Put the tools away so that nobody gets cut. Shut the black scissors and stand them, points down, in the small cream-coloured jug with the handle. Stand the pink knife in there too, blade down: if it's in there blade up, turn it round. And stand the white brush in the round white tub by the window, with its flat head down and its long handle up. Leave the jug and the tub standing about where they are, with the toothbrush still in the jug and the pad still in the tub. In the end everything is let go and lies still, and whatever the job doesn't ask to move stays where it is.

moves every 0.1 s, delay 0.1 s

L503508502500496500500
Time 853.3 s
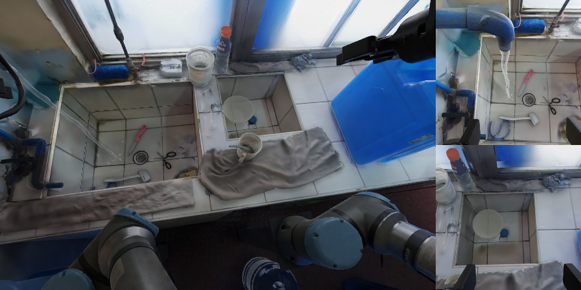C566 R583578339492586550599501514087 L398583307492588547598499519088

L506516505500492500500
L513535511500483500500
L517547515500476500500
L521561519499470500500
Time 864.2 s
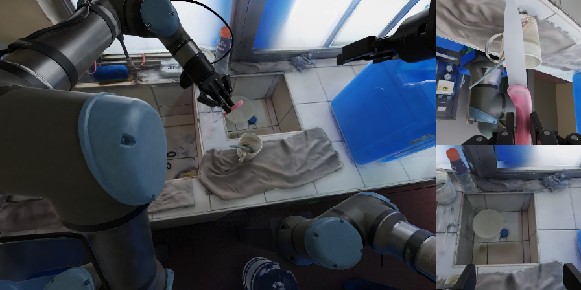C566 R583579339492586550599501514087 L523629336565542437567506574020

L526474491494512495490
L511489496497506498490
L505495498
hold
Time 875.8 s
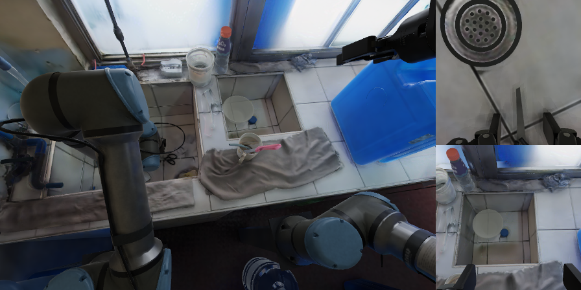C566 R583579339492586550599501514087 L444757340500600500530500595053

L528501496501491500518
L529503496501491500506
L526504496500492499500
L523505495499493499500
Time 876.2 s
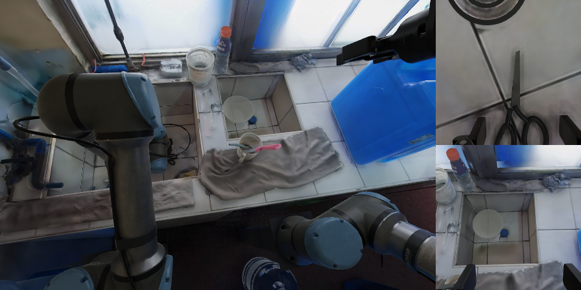C566 R583579339492586550599501514087 L454757339500600501519499598077

L512503498500496500500
L506502498
hold
hold
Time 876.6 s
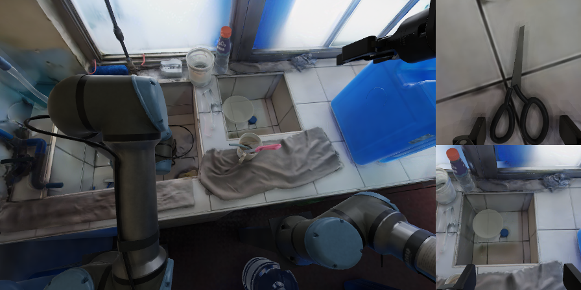C566 R583579339492586550599501514087 L458758339500600501515499599077

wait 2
L500500499
L500500498
L500500498500500500476
L499500499500500500476
L499500500500500500477
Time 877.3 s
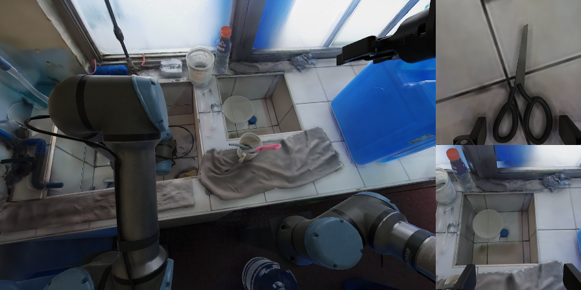C566 R583579339492586550599501514087 L458758338500600501515499599069

L500500500500500500491
L500500500500500500491
L500500500500500500491
L499490501
L499480501
L498456502500500499490
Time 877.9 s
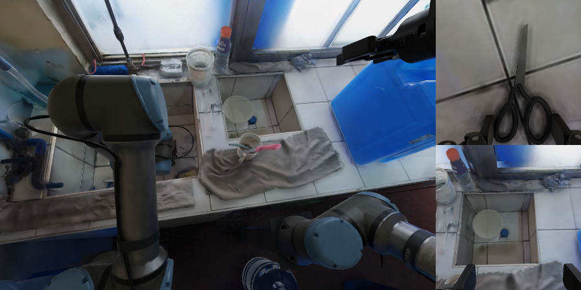C566 R583579339492586550599501514087 L458756338500600500515500599062

L499440503500500498490
L502424504499502495490
L506421503499503492490
L511419501498505487490
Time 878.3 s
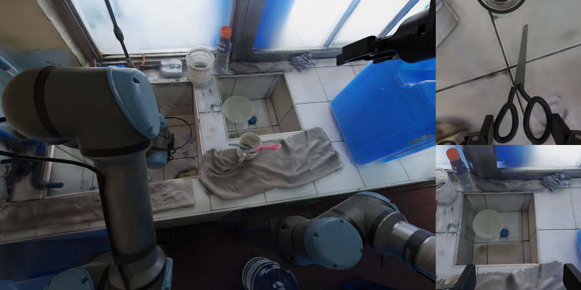C566 R583579339492586550599501514087 L459735338504600499516500599062

L515420499497506484490
L521421498496508481490
L524422498495509480490
L531424500494511478490
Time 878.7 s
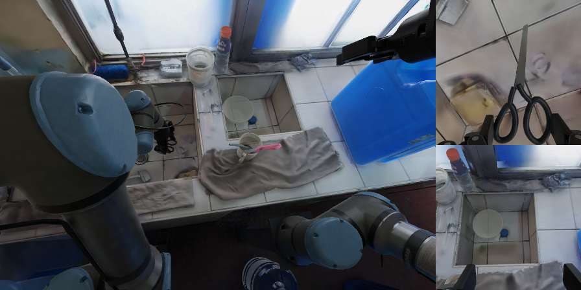C566 R583579339492586550599501514087 L465706337524597493524501597062

L536426501493514478490
L543429501492516478490
L546432501491518479490
L551435502490519479490
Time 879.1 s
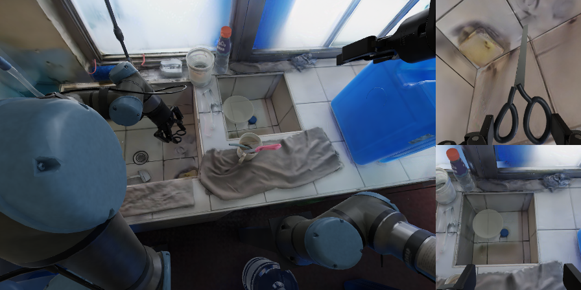C566 R583579339492586550599501514087 L478680337547585478541501591062

L553437503489520479490
L556440502487520480490
L557441502486521482490
L558443502484522483490
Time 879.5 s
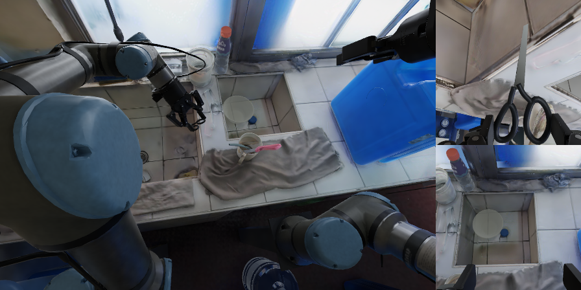C566 R583579339492586550599501514087 L498657338559566453563500578062

L559444503483523484490
L556449503483522486490
L554452503484520488490
L539465502488515492490
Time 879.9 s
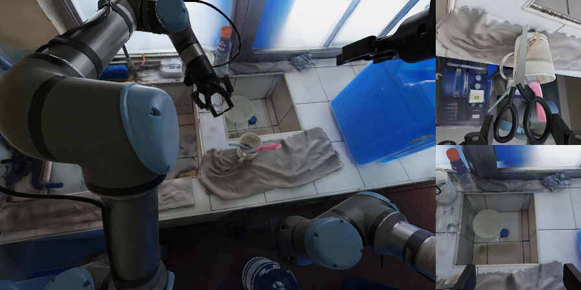C566 R583579339492586550599501514087 L519637339552542425582500557062

L528476501491510494490
L511490500496505498490
L505496500
hold
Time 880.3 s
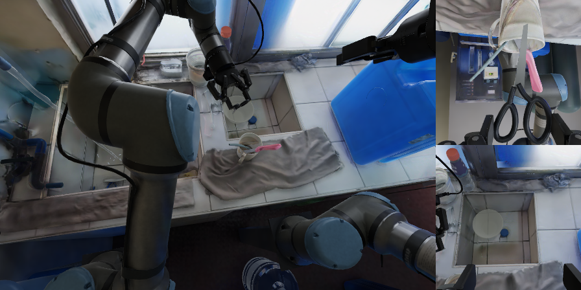C566 R583579339492586550599501514087 L528629340545530416588500547062

hold
hold
L505499492499504499490
L509498485497507498490
L522497466493515498490
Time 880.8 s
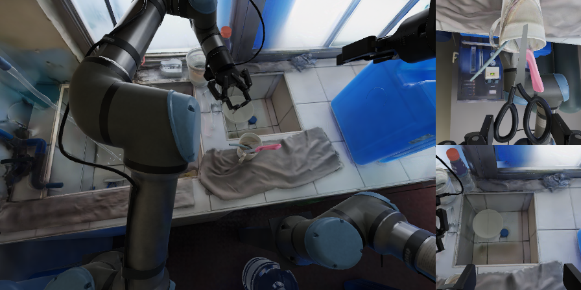C566 R583579339492586550599501514087 L529629338543529415589500545062

L531497454490521498490
L532511453490521498490
L524525464491517498490
L512541481495509499490
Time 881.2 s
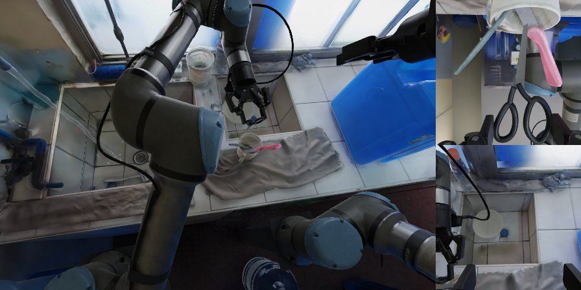C566 R583579339492586550599501514087 L539630324522519404597501523062

L505547492498504500490
L500543500
L500536500
L500526501
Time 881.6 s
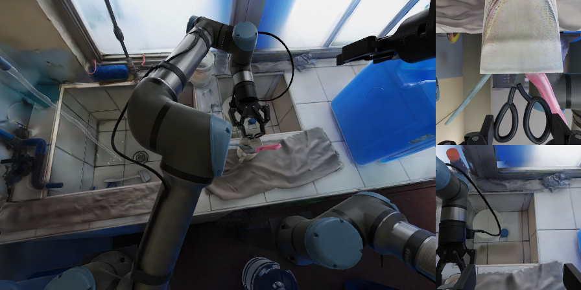C566 R583579339492586550599501514087 L541646320517516403598501517062

L499522500
L499512500
L499505500
hold
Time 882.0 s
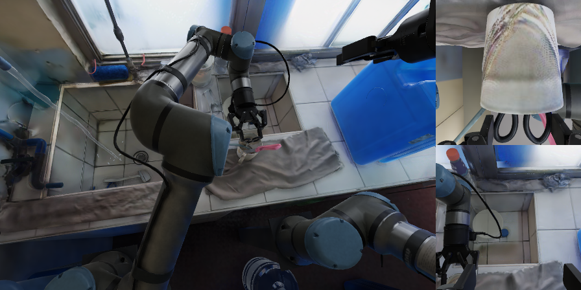C566 R583579339492586550599501514087 L541652320517516403598501518062

hold
L500500500500500500514
L500500500500500500510
L500500500500500500510
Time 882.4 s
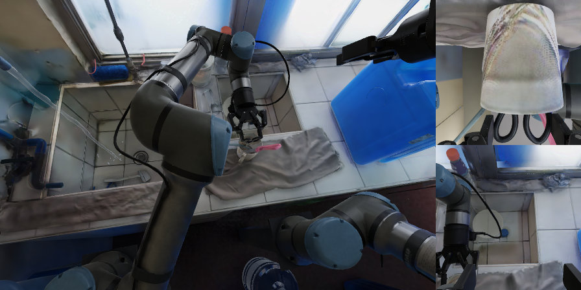C566 R583579339492586550599501514087 L541652320517516403598501518066

hold
hold
hold
hold
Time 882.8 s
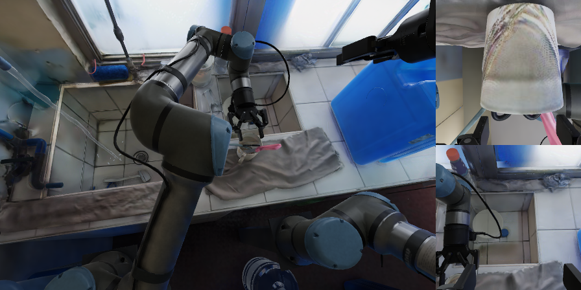C566 R583579339492586550599501514087 L541652320517516403598501518072

L498494508
L497488515
L479488522504502500462
L463491523507504500462
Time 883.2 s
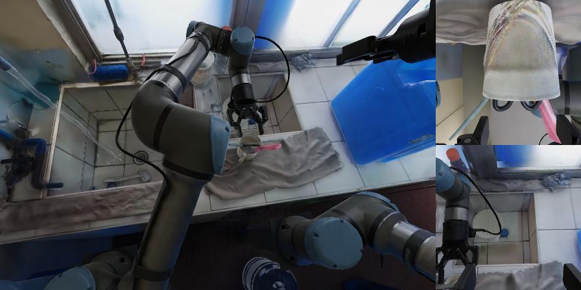C566 R583579339492586550599501514087 L540650324517516403598501517071

L441505514513506500463
L433514503515508500478
L426522494517509499493
L427522495517509497500
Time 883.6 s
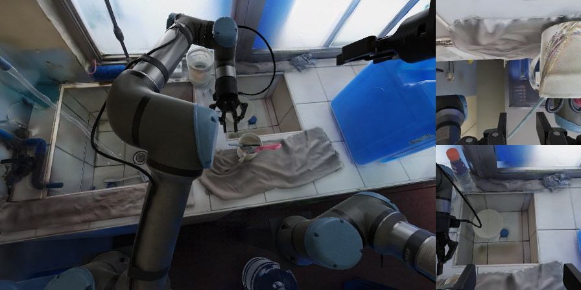C566 R583579339492586550599501514087 L519653327509531405600500509034

L427523495517509496500
L427524495517510495500
L429529495517512494500
L430533494516513493500
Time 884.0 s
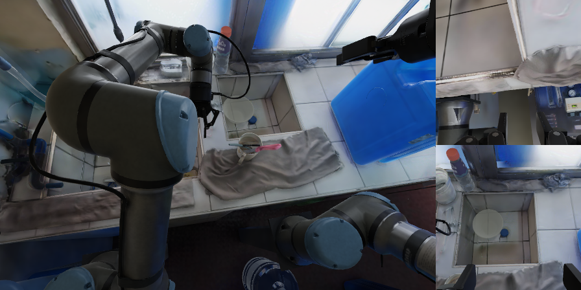C566 R583579339492586550599501514087 L492662325500550414600494496034

L433538494515515492500
L435540494515516492500
L438544494514517491500
L439545494513518490500
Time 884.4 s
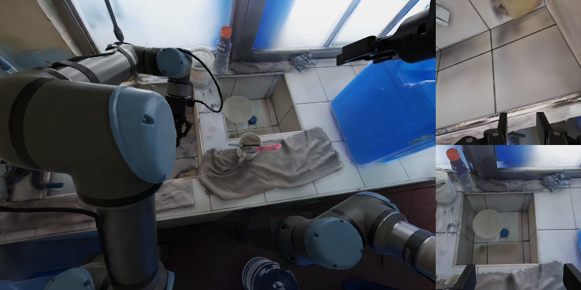C566 R583579339492586550599501514087 L468676323490567426596487476034

L441548494512519489500
L442550494512520488500
L445552494510520488500
L446553493509521487500
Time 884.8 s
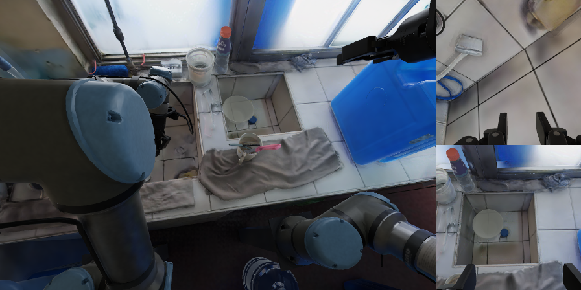C566 R583579339492586550599501514087 L446695321484579440585480451034

L448555493508522487500
L448557492507522486500
L450558493505523486500
L451559492504523485500
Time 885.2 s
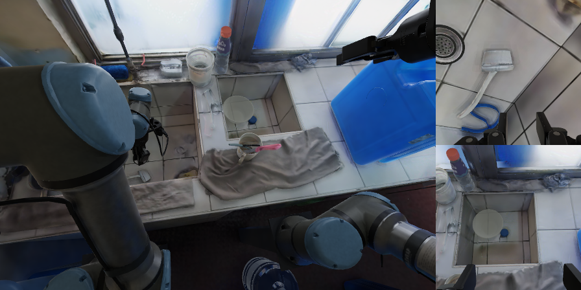C566 R583579339492586550599501514087 L427715318484587454564473428034

L455556492503522486500
L458553492502521487500
L469540494501516490500
L478529496500511493500
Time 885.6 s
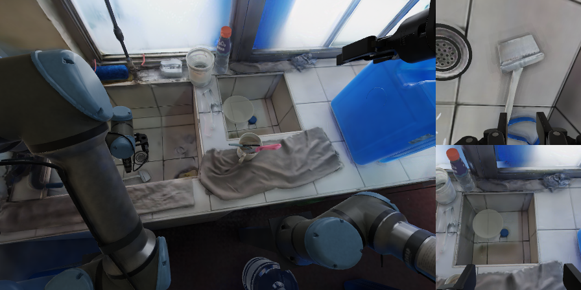C566 R583579339492586550599501514087 L411735316488591461537468413034

L490513498500505497500
L496505500
hold
hold
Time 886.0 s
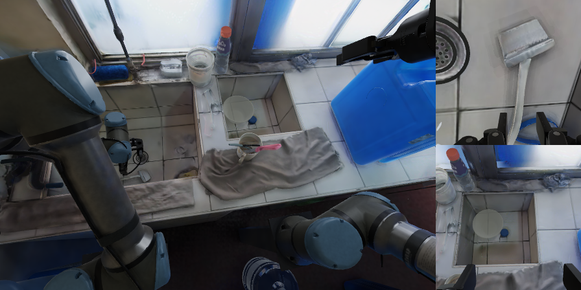C566 R583579339492586550599501514087 L407740315489592462529466410034

hold
L499506496
L497512493
L496522489
L495526489
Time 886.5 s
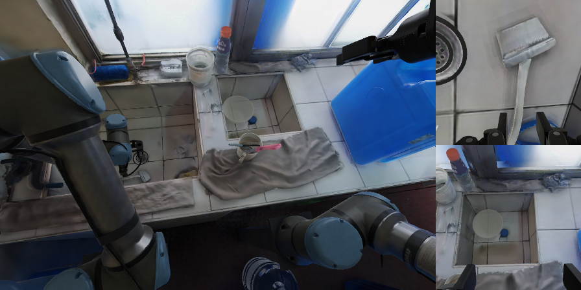C566 R583579339492586550599501514087 L406743313489592462529467410034

L496524489
L497518492
L498514494
L498513494
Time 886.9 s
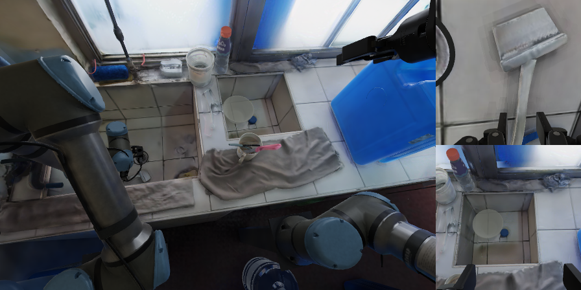C566 R583579339492586550599501514087 L405751310489592462529467410034

L498509496500500500466
L499504499500500500466
L500502499500500500468
L499503499500500500483
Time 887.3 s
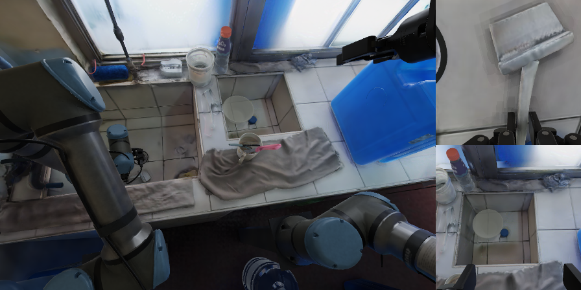C566 R583579339492586550599501514087 L404753309489592462529466410013

L500503499500500500491
L500499499500500499492
L500500500500500500492
L500500500
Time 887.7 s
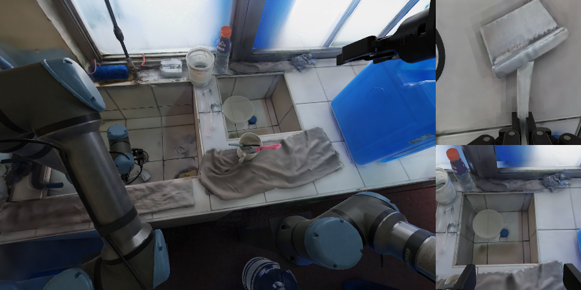C566 R583579339492586550599501514087 L405754308489592462529466410009

L500500500
hold
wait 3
L501490504
L502481507
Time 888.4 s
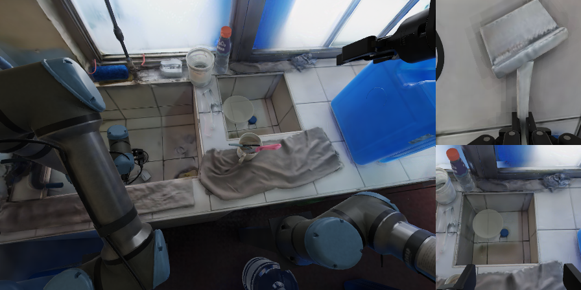C566 R583579339492586550599501514087 L405753308489592462529466410009

L505461517
L508449523500501501492
L514438535502504505492
L519439540503506507492
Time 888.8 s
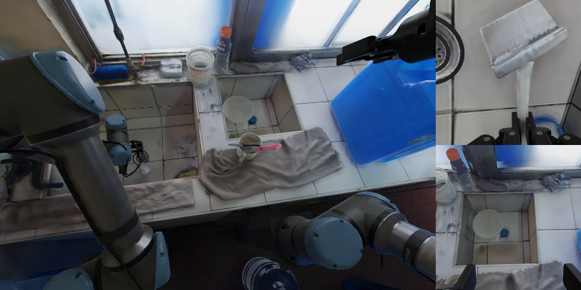C566 R583579339492586550599501514087 L407739315488592462529467410009

L524441547505508509492
L526444549505509510492
L528445551507511511492
L528445551507511511492
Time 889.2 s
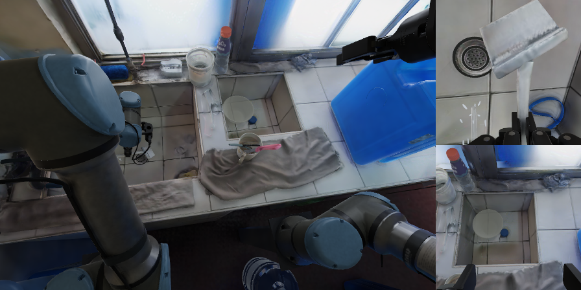C566 R583579339492586550599501514087 L415718331474591469522475406009

L529445550509512511492
L530445549509513512492
L531443547511516513492
L531442546512518513492
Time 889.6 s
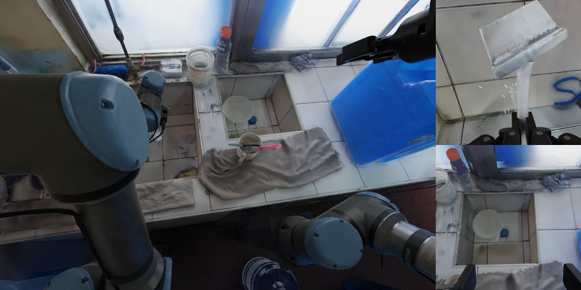C566 R583579339492586550599501514087 L425698349457589485510488401009

L532441544514521514492
L533441544515523514492
L535440543518525514492
L535440542519526513492
